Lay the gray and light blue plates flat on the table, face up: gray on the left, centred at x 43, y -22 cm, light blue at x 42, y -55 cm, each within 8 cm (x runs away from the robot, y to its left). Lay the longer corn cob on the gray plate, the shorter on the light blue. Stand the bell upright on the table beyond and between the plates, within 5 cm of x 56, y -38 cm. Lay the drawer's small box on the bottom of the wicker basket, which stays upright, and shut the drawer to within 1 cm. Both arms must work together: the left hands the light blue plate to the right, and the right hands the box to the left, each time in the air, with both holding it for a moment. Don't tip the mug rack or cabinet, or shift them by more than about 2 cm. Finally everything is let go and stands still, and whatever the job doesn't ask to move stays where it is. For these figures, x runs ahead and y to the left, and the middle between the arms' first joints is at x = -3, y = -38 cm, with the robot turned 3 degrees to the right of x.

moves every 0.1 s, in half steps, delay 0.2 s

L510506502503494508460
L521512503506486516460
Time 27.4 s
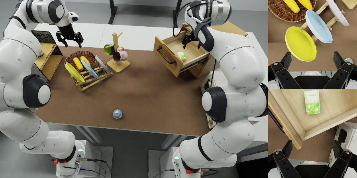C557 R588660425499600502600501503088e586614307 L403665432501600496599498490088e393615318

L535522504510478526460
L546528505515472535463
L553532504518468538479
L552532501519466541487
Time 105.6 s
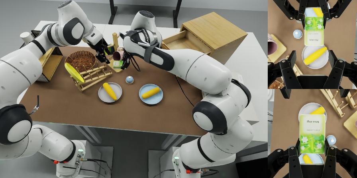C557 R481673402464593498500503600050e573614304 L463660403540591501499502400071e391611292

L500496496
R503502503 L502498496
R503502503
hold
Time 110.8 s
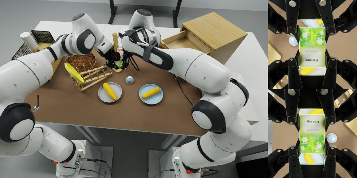C557 R481673401466594497501504600050e572615305 L474673402542591499499500400050e393611295

R501498498500500500516
R513470501 L508496492
R527446503 L514496489
R527446503 L514496489
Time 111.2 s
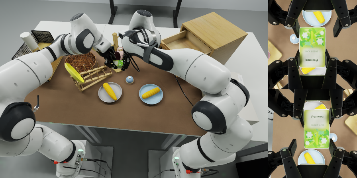C557 R481673401467594497501504600072e572614304 L472674404542591500500500400050e393611295

R548450510500492496500 L511496490
R562462518500486489500 L508496492
R566472524502484486500 L502496496
R572494536503480477500 L480502511500498500490
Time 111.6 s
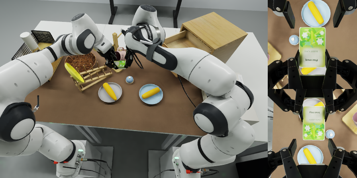C557 R487667401468595499500501600072e573613302 L473674403542591499498500400050e393611295

R576512542506476472500 L460508526500494500490
R563520541505476474500 L451512531
R558524543504476476500 L435518544500494500490
R556526546504476476500 L426526550499494502490
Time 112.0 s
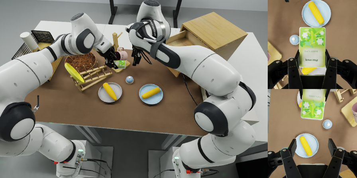C557 R499666404479598500490498600072e574613302 L472673404543591500499500400050e393611295

R560526548504476476500 L417532555499494502490
R541518540502482481500 L436528542
R542518538502482481500 L438526543499496502490
R548520541503480479500 L436526546499494502490
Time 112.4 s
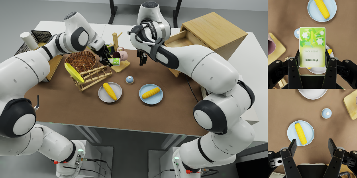C557 R509670409492600502478496598072e574614304 L462676411543590501503500400050e392611297

R557524545504478476500 L426526555499494502490
R542520538502484481500 L439522545
R545524537503484479500 L437522549500494500490
R550530540503482477500 L435522553
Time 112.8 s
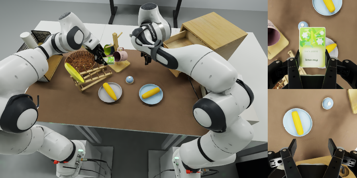C557 R517673413502600505469496595072e575614305 L453679416542591502506500400050e392611299

R560534542505478474500 L426524559500494500490
R546528535504484482500 L443520549
R545536542505486485500 L443522549500494500490
R550542550506486485500 L444522552501494498490
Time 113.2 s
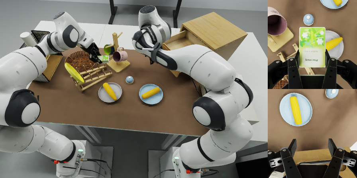C557 R525676417513599507460499592072e575615306 L443682423541591504509500400050e392611302

R559552559507484484500 L435524559499494497490
R547546553507486488500 L444522552499494497490
R542548553505490493500 L441524555499494497490
R538550554503494497500 L440528557499494497490
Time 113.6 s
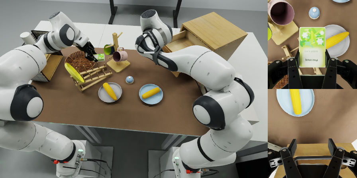C557 R534681421520597510454501589072e576615307 L434684429541591505512500401050e392612306

R540554557 L433530562499494497490
R528544551 L447524551
R525534548 L446528553499494497490
R522522545 L445530555499494497490
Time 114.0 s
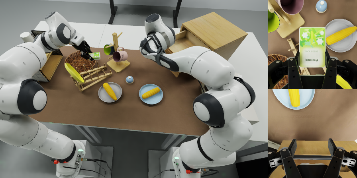C557 R542688426522597511451502587072e577615308 L425688436540591506515500401050e393613312

R524516545 L436534561499494497490
R515512540 L447528551
R519512541 L446532553499494497490
R522510545 L445534557499494497490
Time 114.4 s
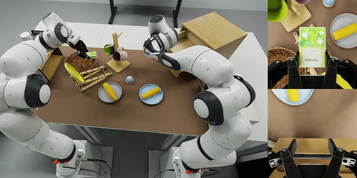C557 R547690429522597510451502587072e578616310 L417692443540591508518500402050e394615318

R529510548 L438538562499494497490
R522508545 L450530550
R533508554 L446534553499494497490
R549506563 L445538555499494497490
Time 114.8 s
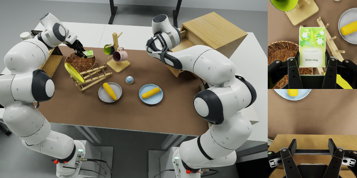C557 R551691431522597511451502587072e579616311 L409697449540591509521500402050e394617325

R565506572 L439542560500494496490
R555506568 L450536550
R559506570 L448538554499496497490
R562504573 L447540555499494497490
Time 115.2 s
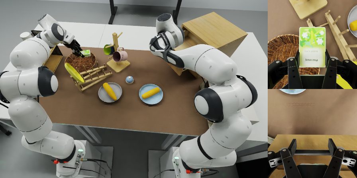C557 R558691434522597511451501587072e580617312 L402702456540591511524501403050e394621332

R569504576 L440544561499494497490
R555504570 L450536548
R558504571 L450542550499496497490
R564504574 L449546552499496497490
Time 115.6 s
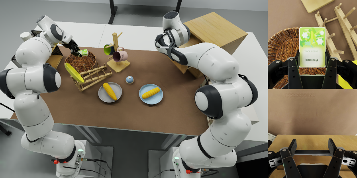C557 R567691439522597511451502587072e582618315 L394707463539591512528501404050e393625339

R570504579 L442552558497494497490
R556504571 L454542545
R562504573 L457554542
R566504575 L462564538500498496490
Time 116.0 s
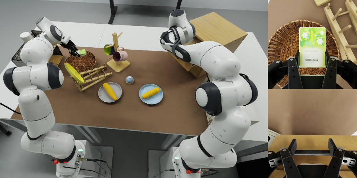C557 R576691444522597511451501587072e584620319 L387713470538591513531501405050e391631346

R574504580 L461576540
R558506571 L471562531
R560506572 L477570527502498496490
R560506572 L486578522
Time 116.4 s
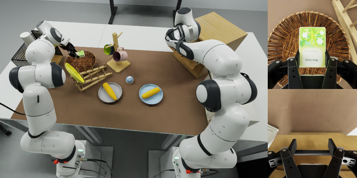C557 R585691450521597511451501587072e587622322 L382722474539591513532500405050e389637352

R563506571 L491584520
R553506565 L493570516
R545508557 L493564512
R537508551 L493554510
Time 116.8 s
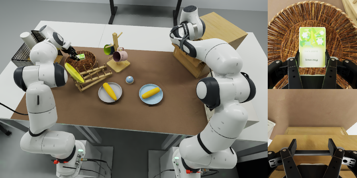C557 R593691455521597512451500587072e589625326 L380733476538592512532499405050e389642357

R528506545 L494548508
R525506542 L495542507
R523506538 L496536505
R521506536 L496532505
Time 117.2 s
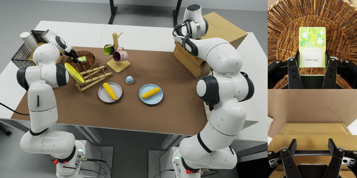C557 R598691459521597512451500587072e591627329 L379741477538592512532499405050e388645359

R520506535 L497528503
R518506534 L497526503
R518506534 L497524503
R519506532 L497526503
